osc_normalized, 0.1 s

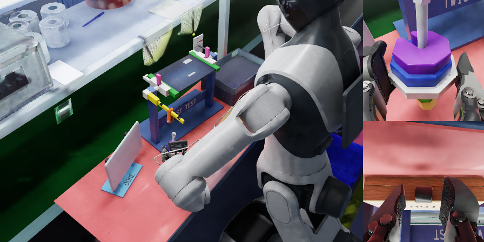R 233 -141 31, 46 11 -88, -23 97 0, 38. L 335 256 115, 88 -46 -6, -47 -88 -10, 68. Camera -311 890 1140, 49 -52 -69, -73 -69 0

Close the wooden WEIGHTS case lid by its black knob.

[-0.001, 0.001, 0.022, -0.009, 0.033, 0.000, 0.37, 0.000, 0.000, 0.000, 0.000, 0.000, 0.000, 0.13]
